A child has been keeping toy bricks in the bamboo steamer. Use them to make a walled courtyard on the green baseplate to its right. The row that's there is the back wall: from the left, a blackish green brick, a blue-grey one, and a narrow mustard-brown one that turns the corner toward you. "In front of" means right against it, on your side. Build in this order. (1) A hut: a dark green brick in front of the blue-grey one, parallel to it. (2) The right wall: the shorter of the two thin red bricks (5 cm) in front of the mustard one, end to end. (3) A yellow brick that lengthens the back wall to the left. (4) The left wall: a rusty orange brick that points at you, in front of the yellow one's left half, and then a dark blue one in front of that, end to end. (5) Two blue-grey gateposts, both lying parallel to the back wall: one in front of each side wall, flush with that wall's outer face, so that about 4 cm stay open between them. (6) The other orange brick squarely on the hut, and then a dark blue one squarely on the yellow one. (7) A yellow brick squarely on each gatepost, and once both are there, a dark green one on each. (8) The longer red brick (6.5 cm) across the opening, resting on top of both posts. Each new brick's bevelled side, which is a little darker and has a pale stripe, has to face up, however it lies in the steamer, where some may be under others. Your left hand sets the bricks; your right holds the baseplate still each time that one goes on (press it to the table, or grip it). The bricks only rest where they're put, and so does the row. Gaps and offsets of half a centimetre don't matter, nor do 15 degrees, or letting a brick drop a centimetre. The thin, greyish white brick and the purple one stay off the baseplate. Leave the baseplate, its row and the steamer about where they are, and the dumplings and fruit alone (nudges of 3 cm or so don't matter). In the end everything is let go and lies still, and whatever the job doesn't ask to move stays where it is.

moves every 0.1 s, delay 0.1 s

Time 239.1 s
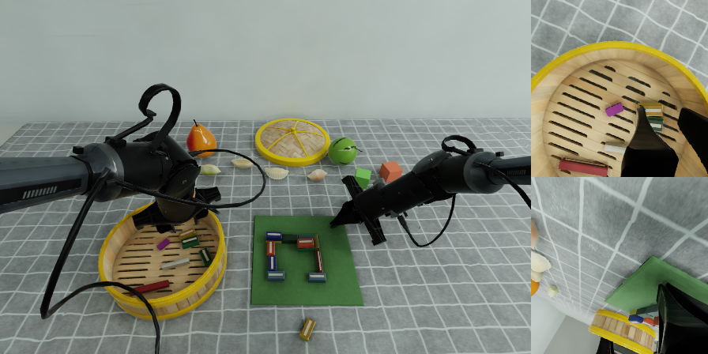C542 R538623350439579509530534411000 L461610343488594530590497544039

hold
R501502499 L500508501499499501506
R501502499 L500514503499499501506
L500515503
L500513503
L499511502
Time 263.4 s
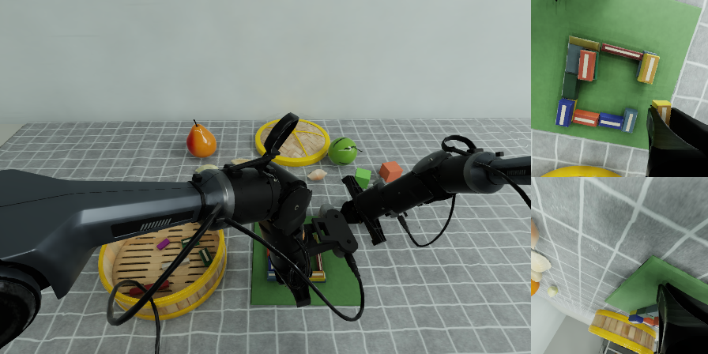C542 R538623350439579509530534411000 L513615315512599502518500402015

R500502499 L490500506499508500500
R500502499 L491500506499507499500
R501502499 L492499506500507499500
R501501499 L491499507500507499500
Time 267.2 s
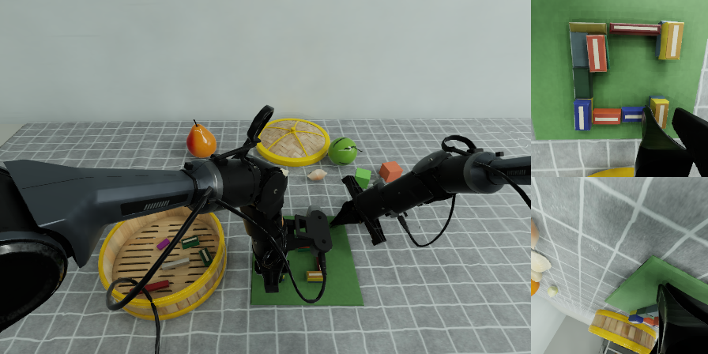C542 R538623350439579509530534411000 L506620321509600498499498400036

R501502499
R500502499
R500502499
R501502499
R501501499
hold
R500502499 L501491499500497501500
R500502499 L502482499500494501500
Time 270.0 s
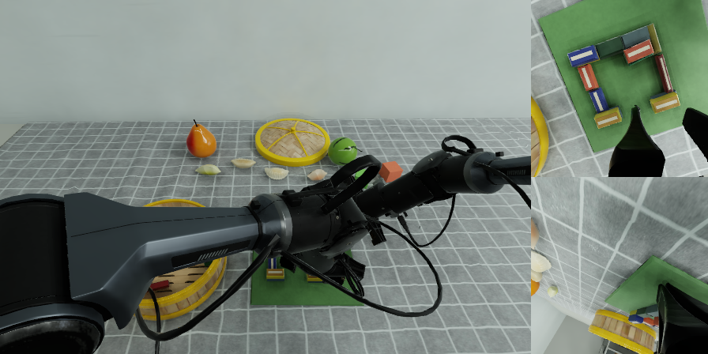C542 R538623350439579509530534411000 L521615320503597522594505467050

L506495502504482497500
R500502499 L506495502503485497500
R500502499 L506496501503484497500
R500502499 L506496502504482496500
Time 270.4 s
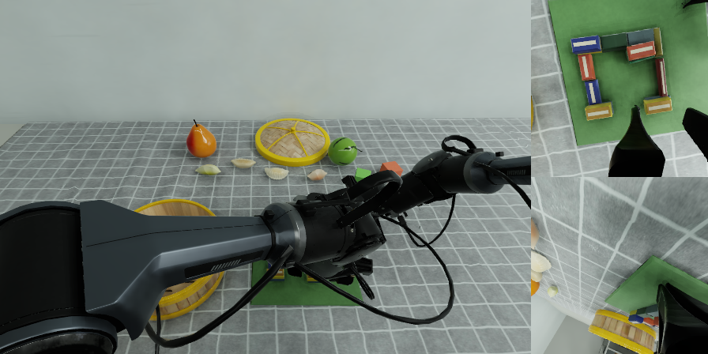C542 R538623350439579509530534411000 L524615319502597526599502484050

R501502499 L505496502504484497500
L502496502503490498500
R501502499 L500496502501496500500
R500501499 L499495503
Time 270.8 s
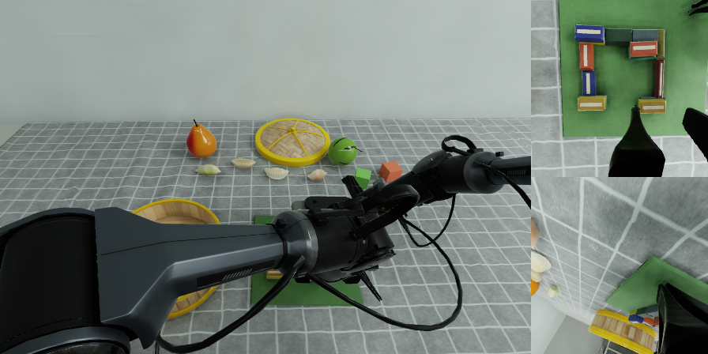C542 R538623350439579509530534411000 L525615319501596529600499498050

R500502499 L499495503
R501502499 L499495502
R501502499 L499497502
L499498502
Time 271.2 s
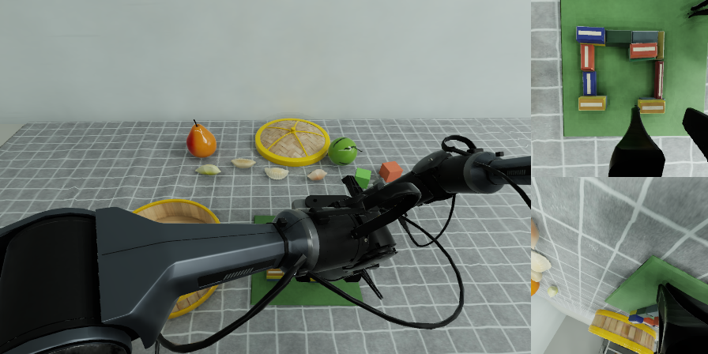C542 R538623350439579509530534411000 L525615319501596529600500499050

R500502499 L499498501
R500502499
R501502499
R501502499
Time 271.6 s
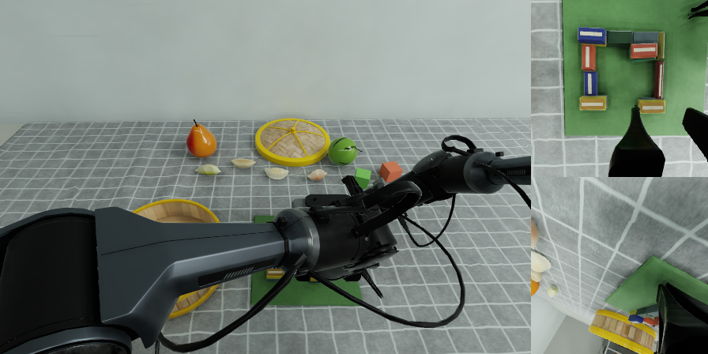C542 R538623350439579509530534411000 L525614320500596529600500499050

R501501499
R501501499 L499507501
R501502499 L498513501501500500500
R500502499 L498513501
R500502499 L498516500
R500501499 L499516500
R501501499 L500516500
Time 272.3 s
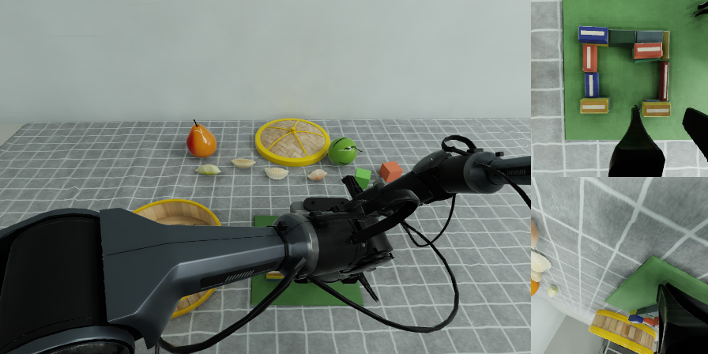C542 R538623350439579509530534411000 L524617320500595530600501498050

R501502499 L500516500
R501502499 L500512499
R501501499 L500511499
R500501499 L499512499
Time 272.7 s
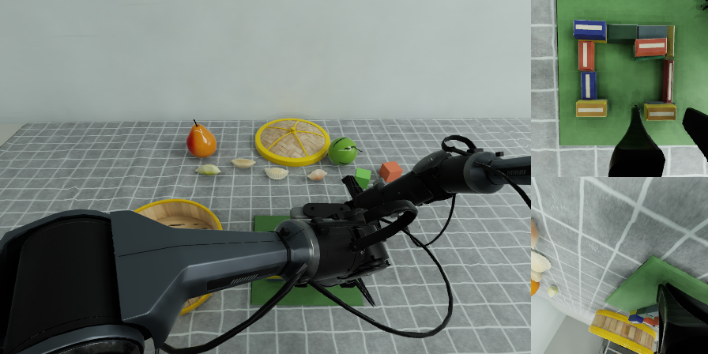C542 R538623350439579509530534411000 L524620320500595530600501498050

R500502499 L499513500
R501502499 L499511499
R501501499 L500508499
R501501499 L500506499
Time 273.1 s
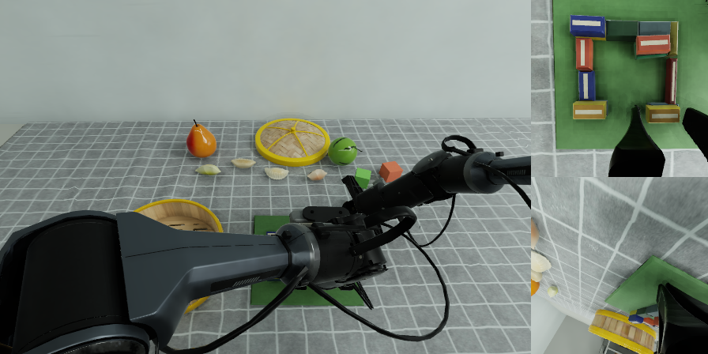C542 R538623350439579509530534411000 L524622320500595530600501498050

R500502499 L499506499
R500502499 L499505499
R501501499 L499505499
R501502499 L500504499
R501502499 L500503500
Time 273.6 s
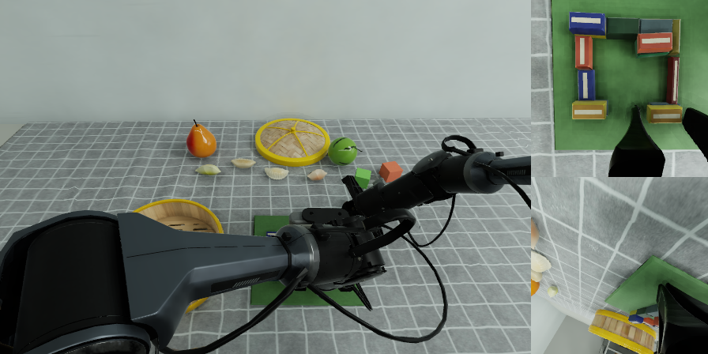C542 R538623350439579509530534411000 L524623320500595530600501498050

R500502499
R500501499
R501501499
R501502499
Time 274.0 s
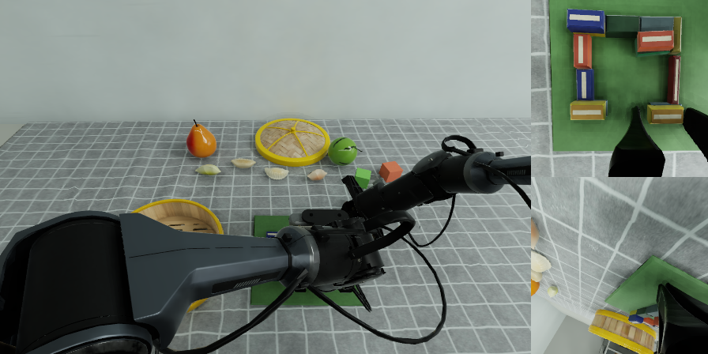C542 R538623350439579509530534411000 L524623320500595530600500498050

R501502499 L500501500501500500495
R500502499 L500502500501500500495
R500501499 L500502500500500500495
R501502499 L500501500500500500495
R501502499 L501500500500500500495
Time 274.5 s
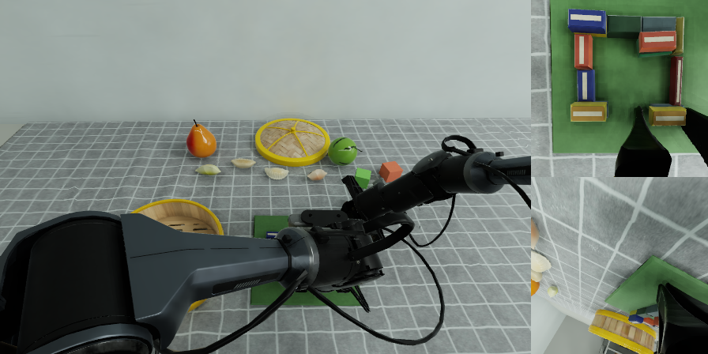C542 R538623350439579509530534411000 L524624320500595530600501499043

L501500500500500500495
L501499500500500500495
R500502499 L501499500500500499495
R500502499 L501499500500500499495
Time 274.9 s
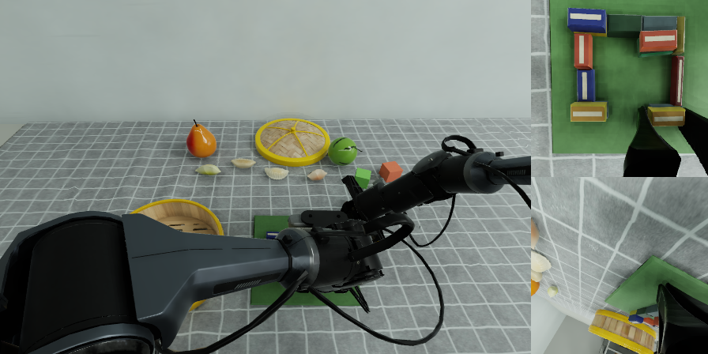C542 R538623350439579509530534411000 L524624320500595530600501499036

R501502499 L501499500500500499495
R501502499 L500499500500500500495
R501502499 L500499500500500500495
R500502499 L500499500500500500495
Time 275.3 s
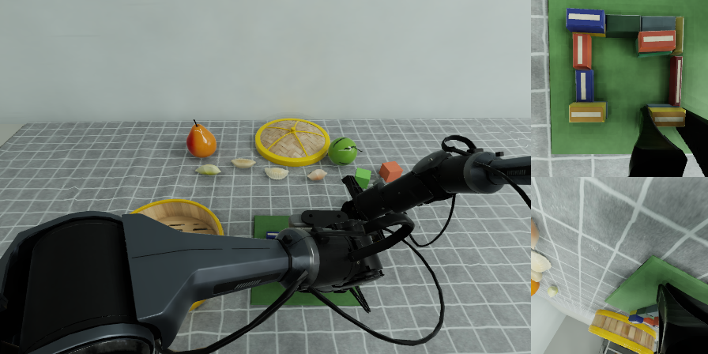C542 R538623350439579509530534411000 L524624320500595530600500499032

R500502499 L500499500500500500495
R501501499 L500499500500500500515
R501501499 L500499500500500500515
R501502499 L500499500500500500510
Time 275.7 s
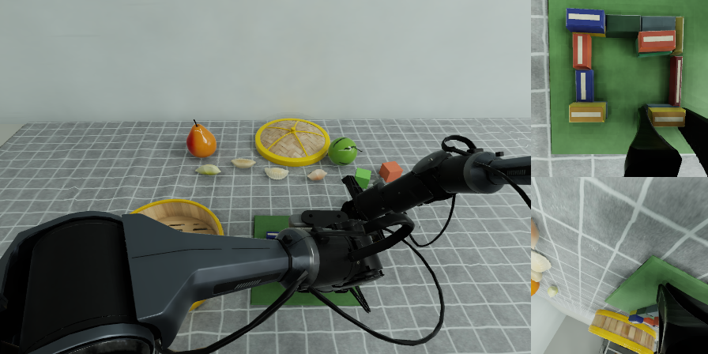C542 R538623350439579509530534411000 L524624320500595530600500499041

R501502499
R500502499
R500502499
R501501499
R501502499
R501502499 L498486499
R500501499 L496472499
R500502499 L481456503500496500500
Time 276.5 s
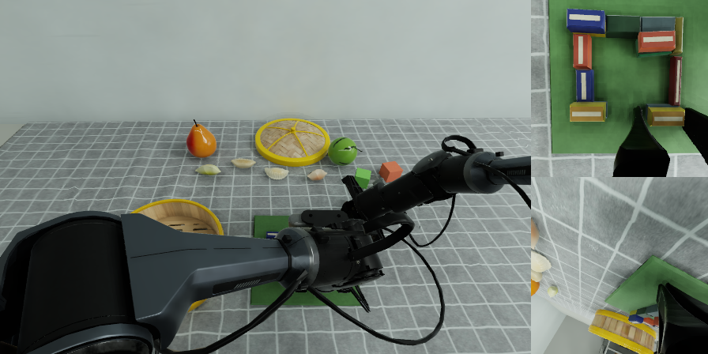C542 R538623350439579509530534411000 L524623320500595530600500499046

R501502499 L468446508500493499500
R501501499 L459457511500492500500
R501502499 L455472511500492500500
R500502499 L454486509499493502500
